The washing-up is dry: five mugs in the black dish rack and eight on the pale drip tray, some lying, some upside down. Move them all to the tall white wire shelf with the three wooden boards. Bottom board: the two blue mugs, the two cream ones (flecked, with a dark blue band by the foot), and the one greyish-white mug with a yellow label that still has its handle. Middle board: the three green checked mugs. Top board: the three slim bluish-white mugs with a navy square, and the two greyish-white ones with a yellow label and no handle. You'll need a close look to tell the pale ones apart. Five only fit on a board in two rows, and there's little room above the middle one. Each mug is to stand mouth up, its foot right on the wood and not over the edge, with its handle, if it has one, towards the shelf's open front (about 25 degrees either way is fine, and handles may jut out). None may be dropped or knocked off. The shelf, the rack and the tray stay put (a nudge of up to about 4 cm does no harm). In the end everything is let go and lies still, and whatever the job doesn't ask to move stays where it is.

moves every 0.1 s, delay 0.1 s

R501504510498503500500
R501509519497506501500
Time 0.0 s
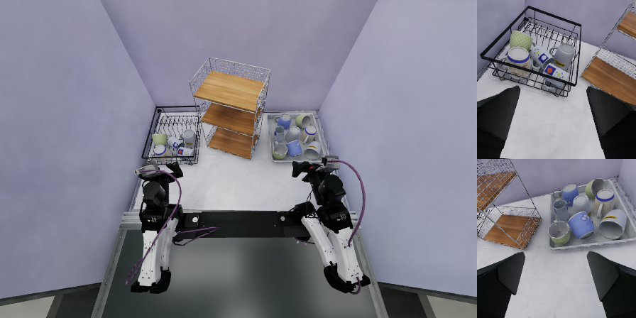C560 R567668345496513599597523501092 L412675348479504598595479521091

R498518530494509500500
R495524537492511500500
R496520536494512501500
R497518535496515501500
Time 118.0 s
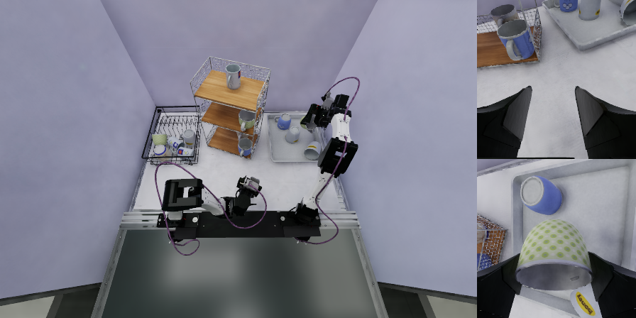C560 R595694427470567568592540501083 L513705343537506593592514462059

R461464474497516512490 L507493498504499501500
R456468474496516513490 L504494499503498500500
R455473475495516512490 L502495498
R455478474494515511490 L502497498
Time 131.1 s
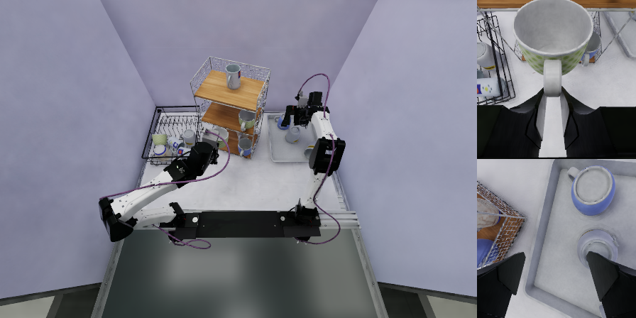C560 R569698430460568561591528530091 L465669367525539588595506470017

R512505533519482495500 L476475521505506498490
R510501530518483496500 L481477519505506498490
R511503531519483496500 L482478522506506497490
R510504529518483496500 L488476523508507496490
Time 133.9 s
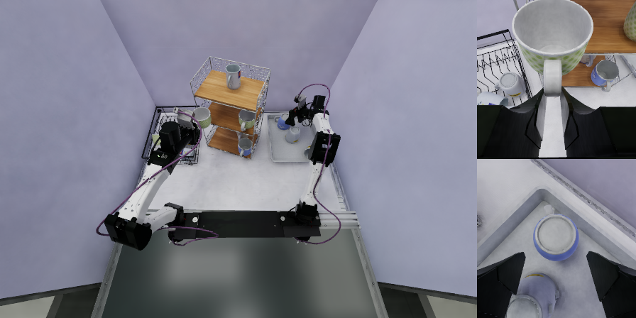C560 R576709450442551564574501567091 L448658385532527591594502466017

L500503499
L500503499
L500503499
L500503499
L500503499
L500503499
L500503499
L500503499
L500502499
L500502499
L500502499
L500502499
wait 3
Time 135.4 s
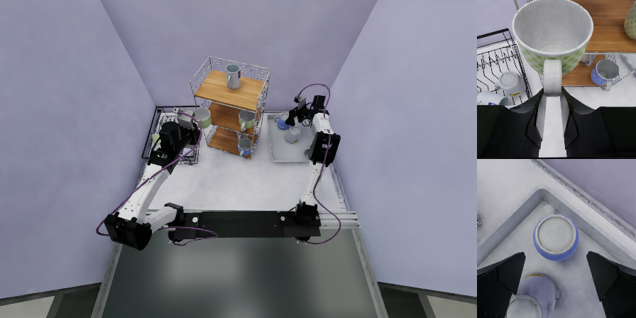C560 R576709450442551564574501567091 L448659385532527591594502466017

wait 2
R496508506 L504499509501500499490
R492517513 L508497519503501498490
R488522519 L511498525503501497490
R482525522 L513495529505501497490
R479519520 L515489530506501496490
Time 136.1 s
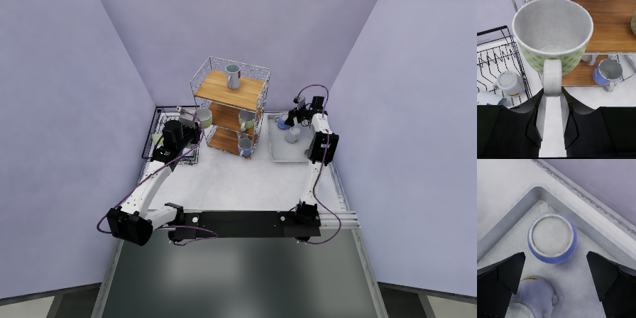C560 R576715453442552563575502567091 L449664389532531590594502466017

R479511518 L516482531508501496490
R486501514503500499500 L516478534508501496490
R493496511504501499500 L516478536508500496490
R497495508503501499500 L515482536508500496490
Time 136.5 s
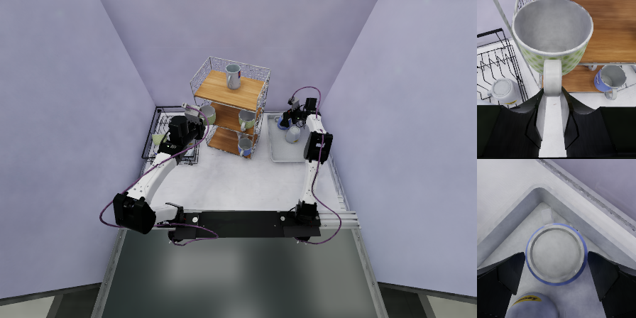C560 R571719456442553562574503567091 L453665398532530590594501466017

R498496506503501500500 L514486533507500497490
R497496505 L511487525507500497490
R497497505 L509490519506500497490
R497498504 L507490514507501497490
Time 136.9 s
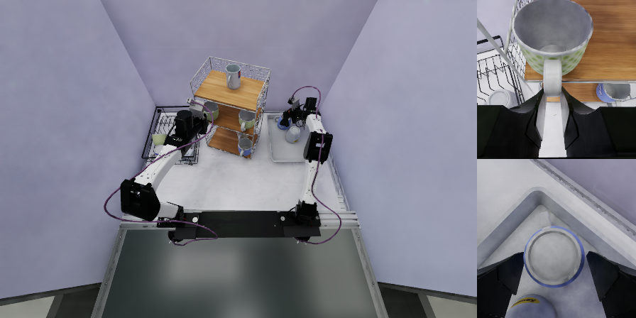C560 R571719457442552563574502567091 L455667405532530590594502466017

R497499502 L507491512506501497490
R497500501 L506495509505501497490
R497501499 L505498506504501497490
R499502499 L504501504504501498490
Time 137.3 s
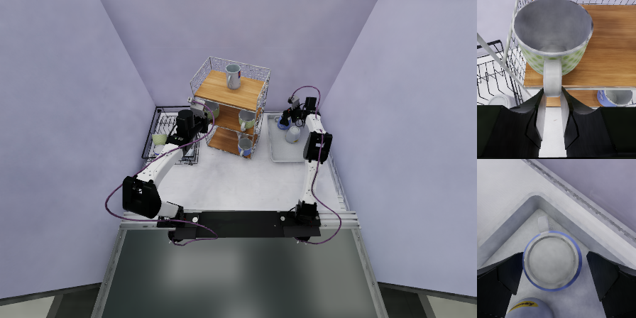C560 R570718458442551564575501567091 L456666407532527591594502466017

R500502498 L504504503503501498490
R501502498 L503509502
R501502498 L503510502
R501502498 L503507502
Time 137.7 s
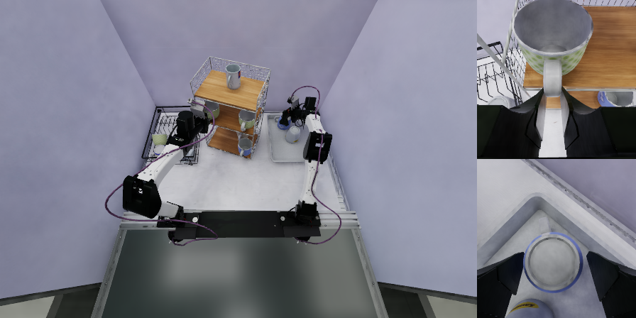C560 R570718458442551564574500567091 L456667407532526591594502466017

R501502498499500500460 L503506502
R501502498499500500460 L503506501
R501502498499500500460 L503505501
R501501498499500500460 L503505501
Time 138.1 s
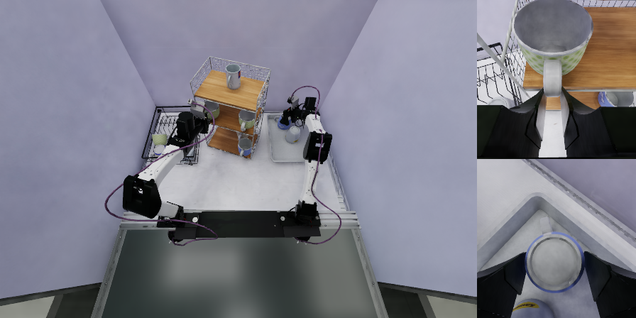C560 R570718458442551564575501567079 L456668408533524591594502466017

R500501498499500500460 L503505501
R501501499499500500460 L503505501
R501501499 L503505501
R501501499 L502505500
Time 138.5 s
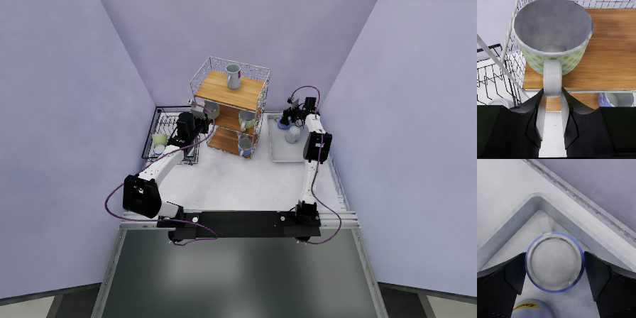C560 R570718458442551564575501567079 L456668408533523592594502466017

L501505499
R500501499 L501504499
R500501499 L500504499
L500504499
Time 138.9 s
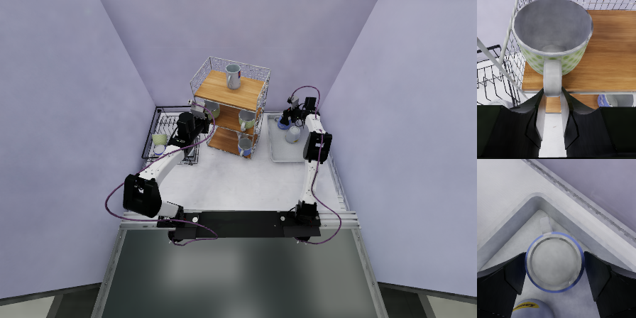C560 R570718458442551564575501567079 L456668408533522592594501466017

L500504499
L500504499
R500501499 L500504499
L500504499
L500504499
L500504499
L500504499
L500504499
L500504499
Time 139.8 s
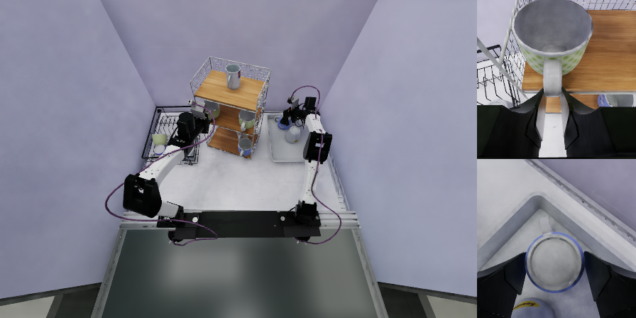C560 R570718458442551564574501567079 L456668408533522592594501466017

L500504499
L500504499
L500503499
L500504499
L500503499
L500503499
L500503499
L500503499
L500503499
L500503499
L500503499498500500514
L500503499498500500514
L499503499498500500514
L499496501
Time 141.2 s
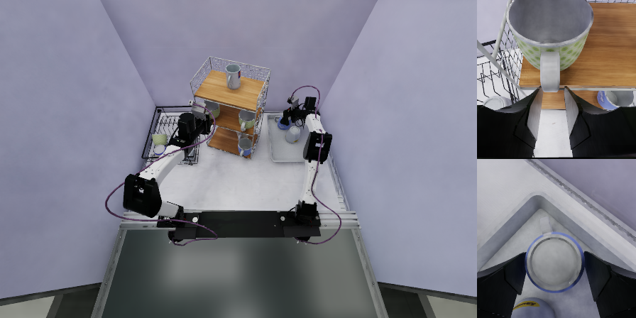C560 R570718458442551563574501567079 L457672407533528590594501466030

L499489503504499499500
L500487503505500499500
L500487503505500499500
R500490500 L496487493504500499500
R500480499 L493487482502500499500
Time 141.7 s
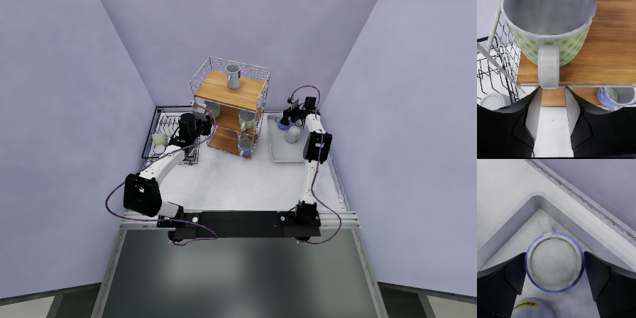C560 R570718458442551563574501567079 L457672407533528590594501466031

R498468500503500500490 L493487471499501495500
R496456500508499499490 L493490462495502491500
R490445498516498498490 L497499463488503486500
R484434493521498498490 L499509467483504482500
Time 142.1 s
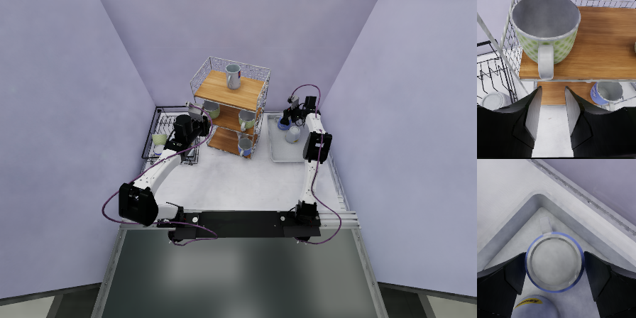C560 R570718457443553562575504566079 L456665401536523590593496464031

R478424485525498498490 L502518471479504481500
R480424493524497498490 L503519478483503485500
R484425506525497497490 L503516483487502491500
R491427517526497497490 L501513488492502495500
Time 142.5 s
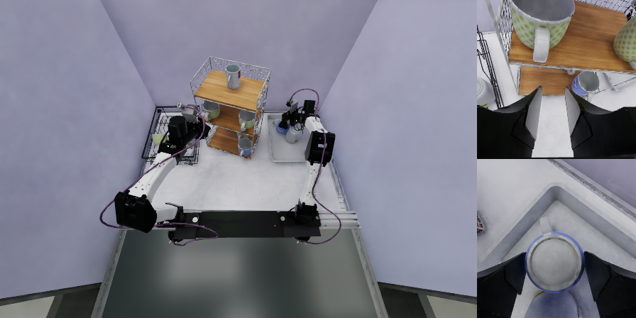C560 R565715449442552563575503566079 L457666394543529586590475463031

R490424506527497496490 L501511485490502493500
R491428502525497497490 L499509486492501494500
R491429502523497497490 L498509488493501495500
R492426510524497497490 L497508491495500497500
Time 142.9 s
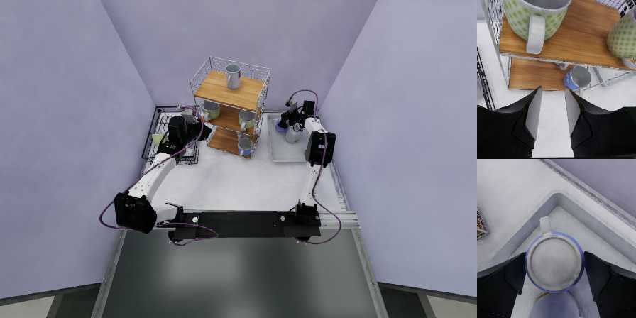C560 R565714448443550565575501566079 L458666392546530584588469463031

R491428510524497497490 L497509491495500498500
R486425497526497497490 L498510486492501494500
R486426496525496497490 L498510486492501495500
R487426499525496497490 L497509488493501496500
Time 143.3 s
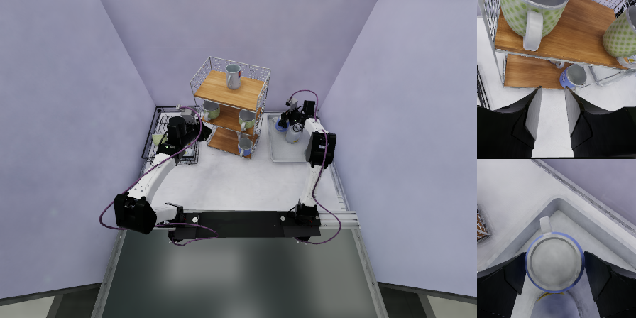C560 R564712445443548567575498566079 L458666391548531582586463464031

R491425509525496497490 L498508491495500498500
R488424500527497497490 L499509487492501494500
R486426492526497497490 L500509485491501492500
R487428492525497497490 L499509486492501493500
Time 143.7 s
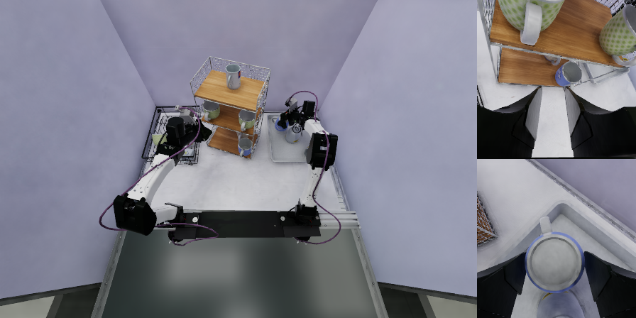C560 R562708445443545569575495566079 L459667389550532581584459464031

R489425502525496497490 L498508489494501496500
R493429509525497497490 L498508492495501498500
R491431496526497496490 L499509487492501495500
R486428482528497496490 L500509482489502491500
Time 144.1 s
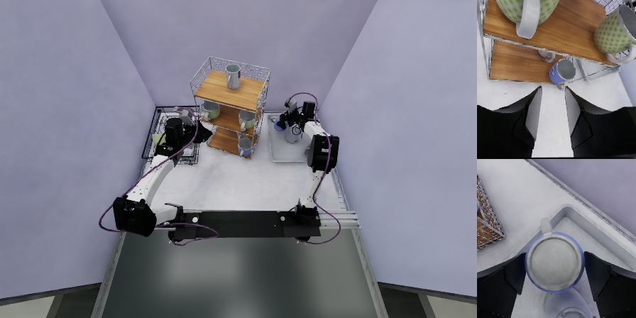C560 R561705442443542570575492566079 L459667388552532579581454465031

R486428482527497496490 L500509483490502492500
R488425493527497497490 L499508486492501494500
R492427507527497497490 L499509490494501497500
R493434501526498497490 L499510489493501496500
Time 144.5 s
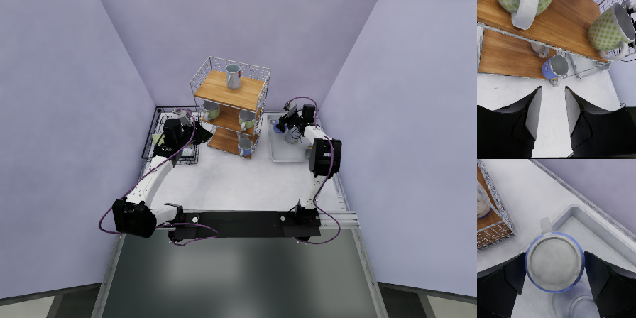C560 R558700436442538572574487566079 L460666385556532577577446467031

R491439484526498497490 L500510484490502493500
R488436470528498496490 L501510479487503489500
R488432477528498497490 L501509481488502491500
R490428492528497497490 L500508485491502494500
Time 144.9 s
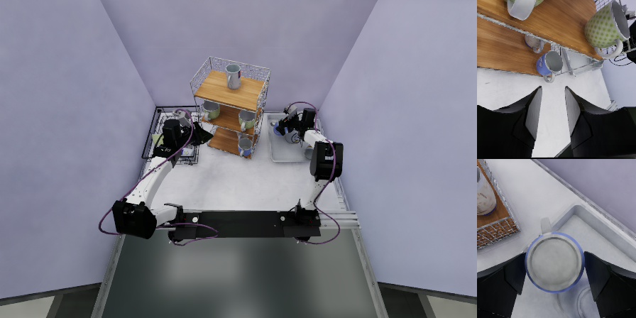C560 R557701427443537573574485565079 L461667382559533573572438470031

R491429497529498497490 L501508486491502494500
R491439483528498496490 L501509483489502492526
R489443466528499496490 L502509479486503489526
R487440461529498496490 L502509477485503488519
